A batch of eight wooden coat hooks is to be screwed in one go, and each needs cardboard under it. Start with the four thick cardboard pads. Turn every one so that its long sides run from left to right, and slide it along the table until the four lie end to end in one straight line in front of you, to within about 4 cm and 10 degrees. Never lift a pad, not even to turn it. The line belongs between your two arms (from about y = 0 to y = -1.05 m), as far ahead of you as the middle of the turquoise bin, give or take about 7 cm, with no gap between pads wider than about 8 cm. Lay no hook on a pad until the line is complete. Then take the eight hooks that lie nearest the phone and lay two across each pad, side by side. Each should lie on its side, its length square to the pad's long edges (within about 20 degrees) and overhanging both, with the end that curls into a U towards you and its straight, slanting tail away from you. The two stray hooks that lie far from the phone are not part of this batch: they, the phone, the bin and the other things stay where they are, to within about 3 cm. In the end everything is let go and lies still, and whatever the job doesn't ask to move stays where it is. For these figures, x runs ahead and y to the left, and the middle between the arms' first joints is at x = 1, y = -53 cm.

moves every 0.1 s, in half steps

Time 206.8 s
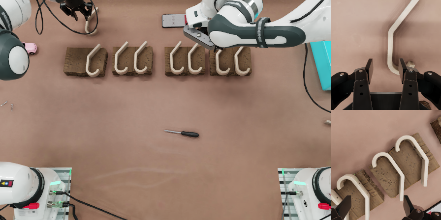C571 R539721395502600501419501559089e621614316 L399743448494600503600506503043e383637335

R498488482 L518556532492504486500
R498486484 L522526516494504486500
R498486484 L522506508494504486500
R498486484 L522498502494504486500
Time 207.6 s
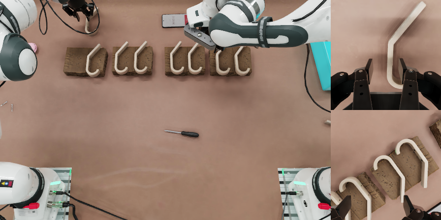C571 R538720393500600499420500560089e621613314 L399750453494600503600505503043e384646338

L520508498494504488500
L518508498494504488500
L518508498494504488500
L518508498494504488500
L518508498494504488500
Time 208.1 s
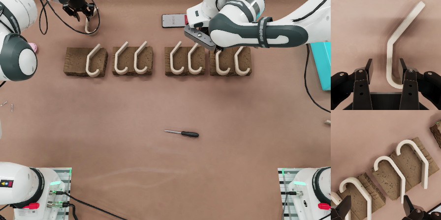C571 R538720393500600499420500559089e621613314 L400750453495600502600505503043e384646338

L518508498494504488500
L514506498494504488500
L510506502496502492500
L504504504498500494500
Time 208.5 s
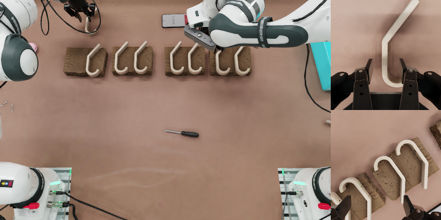C571 R538720393500600499420500559089e621613314 L401750452498600500600502501043e384647339

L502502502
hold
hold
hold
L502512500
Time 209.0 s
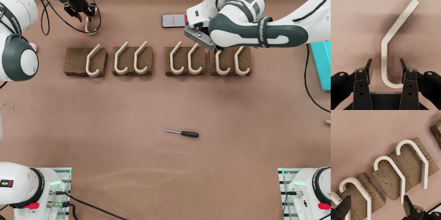C571 R538720393500600499420500559089e621613314 L402751453499600500600501501043e384647339

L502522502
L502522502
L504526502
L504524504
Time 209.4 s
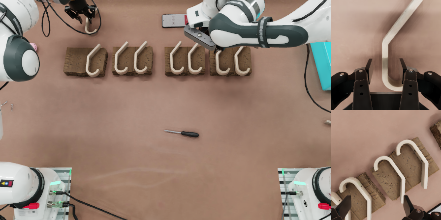C571 R538720393500600499420500559089e621613314 L401754452499600499600501502043e383649339

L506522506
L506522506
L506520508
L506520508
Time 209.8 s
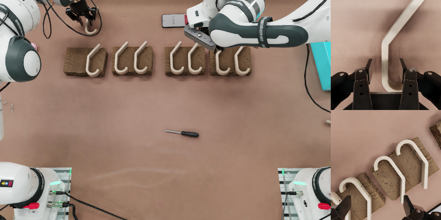C571 R538720393500600499420500559089e621613314 L401757451499600498600501502043e384651340

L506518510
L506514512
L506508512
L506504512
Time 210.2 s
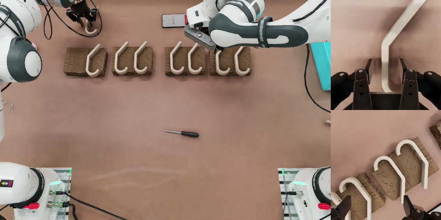C571 R538720393500600499420500559089e621613314 L401758451499600498600501502043e384652340

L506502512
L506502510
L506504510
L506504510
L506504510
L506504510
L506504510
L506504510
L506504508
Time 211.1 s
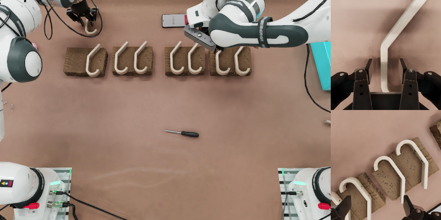C571 R538720393500600499420500559089e621613314 L402758452500600499600500502043e384653340

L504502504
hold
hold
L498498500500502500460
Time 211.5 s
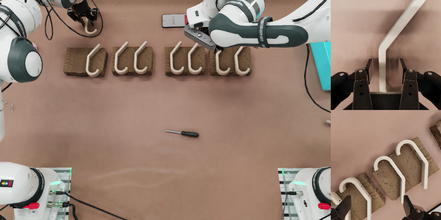C571 R538720393500600499420500559089e621613314 L402759453500600500600500501043e384653340

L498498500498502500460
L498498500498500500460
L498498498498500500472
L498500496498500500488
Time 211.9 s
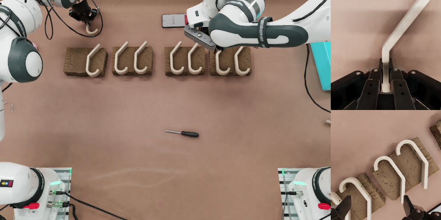C571 R538720393500600499420500559089e621613314 L402759453500600500600500501010e384653340

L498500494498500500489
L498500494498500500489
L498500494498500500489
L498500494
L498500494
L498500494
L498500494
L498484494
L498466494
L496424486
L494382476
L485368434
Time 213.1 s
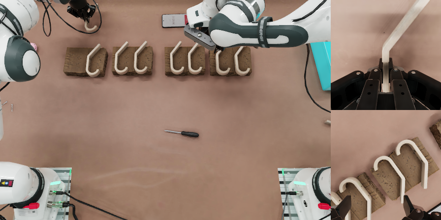C571 R538720393500600499420500559089e621613314 L402751454501600501600499501010e383648339

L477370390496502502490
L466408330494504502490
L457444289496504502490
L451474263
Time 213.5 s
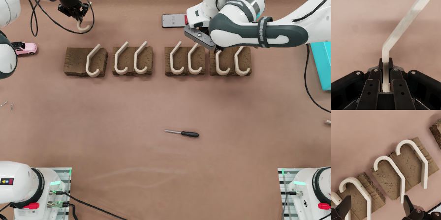C571 R538720393500600499420500559089e621613314 L399738439501600500600499499010e380627329

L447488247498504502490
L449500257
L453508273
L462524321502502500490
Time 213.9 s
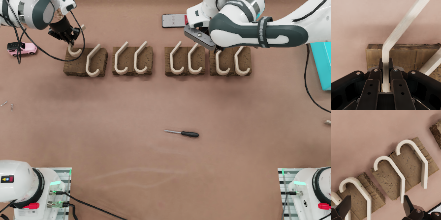C571 R538720393500600499420500559089e621613314 L393740410501600498600499497010e377608313

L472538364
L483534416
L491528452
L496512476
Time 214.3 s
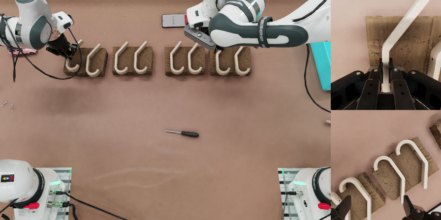C571 R538720393500600499420500559089e621613314 L390745397501600498600499496010e377604308

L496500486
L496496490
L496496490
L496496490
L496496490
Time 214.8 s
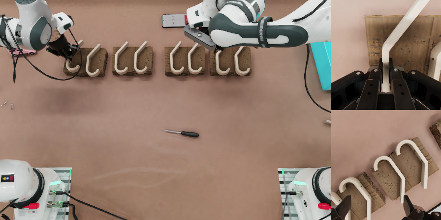C571 R538720393500600499420500559089e621613314 L390746397501600498600499496010e377604308

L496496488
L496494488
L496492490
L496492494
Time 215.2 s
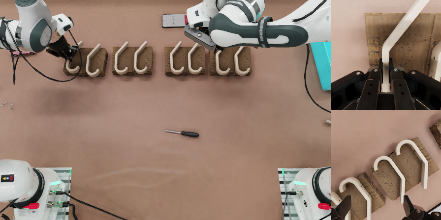C571 R538720393500600499420500559089e621613314 L390746396501600499600499496010e377604307

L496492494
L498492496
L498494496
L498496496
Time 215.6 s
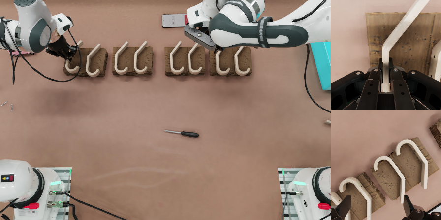C571 R538720393500600499420500559089e621613314 L390746396501600499600499496010e377603307

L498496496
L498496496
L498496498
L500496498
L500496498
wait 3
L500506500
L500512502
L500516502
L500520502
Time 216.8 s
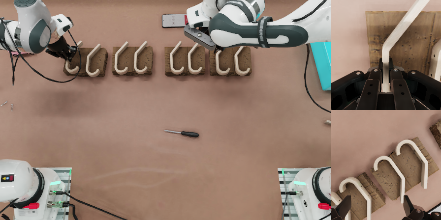C571 R538720393500600499420500559089e621613314 L390746396501600500600499496010e377603306

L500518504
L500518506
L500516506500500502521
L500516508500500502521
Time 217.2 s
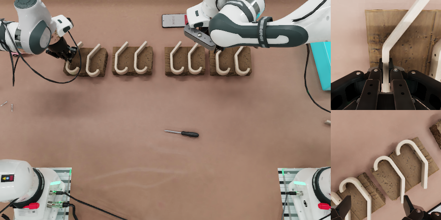C571 R538720393500600499420500559089e621613314 L390746395501600500600499496014e377603306

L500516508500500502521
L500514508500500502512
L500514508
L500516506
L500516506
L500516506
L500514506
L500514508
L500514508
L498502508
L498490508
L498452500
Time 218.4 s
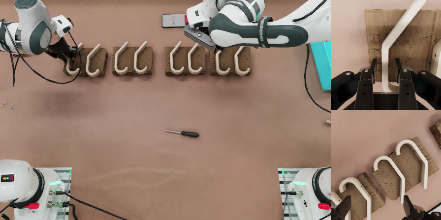C571 R538720393500600499420500559089e621613314 L390746395501600500600499496031e377603305

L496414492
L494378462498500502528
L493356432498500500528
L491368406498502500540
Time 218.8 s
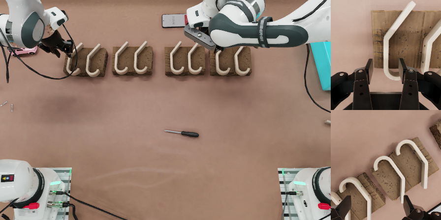C571 R538720393500600499420500559089e621613314 L389735394501600501600499497044e377599298

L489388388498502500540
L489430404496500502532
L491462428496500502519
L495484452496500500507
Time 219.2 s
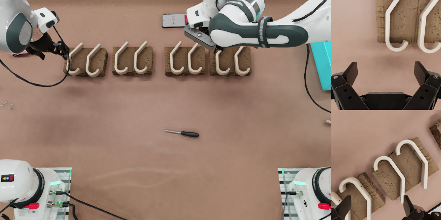C571 R538720393500600499420500559089e621613314 L388720382500600502600500497088e379592279

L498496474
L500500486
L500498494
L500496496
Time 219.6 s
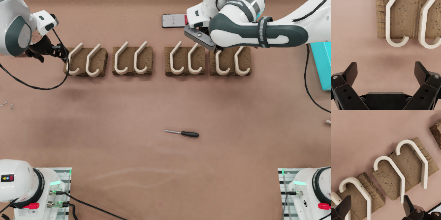C571 R538720393500600499420500559089e621613314 L388721379501600501600499497088e379591277

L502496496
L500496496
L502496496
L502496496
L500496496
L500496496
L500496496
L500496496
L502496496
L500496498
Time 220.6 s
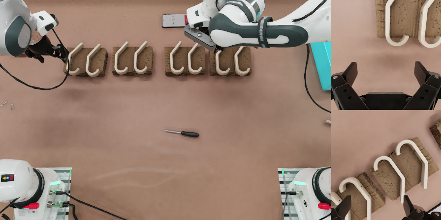C571 R538720393500600499420500559089e621613314 L388721378501600500600499497088e379591277

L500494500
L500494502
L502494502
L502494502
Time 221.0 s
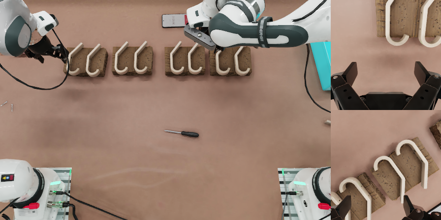C571 R538720393500600499420500559089e621613314 L388721378501600500600499497088e379591277

L502494502
L500494502
L500494502
L500494502
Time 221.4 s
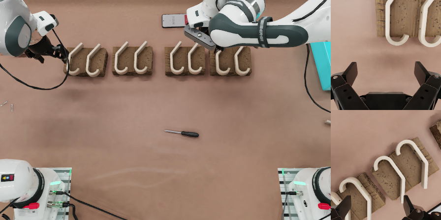C571 R538720393500600499420500559089e621613314 L388721378501600500600499497088e379591277

L502494502
L502494504
L502494504
L500494504
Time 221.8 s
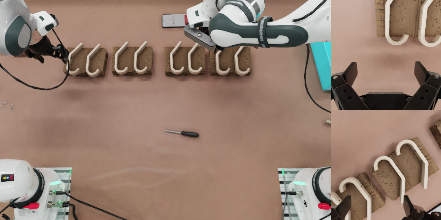C571 R538720393500600499420500559089e621613314 L388721378501600500600499497088e379591277

L500496504
done
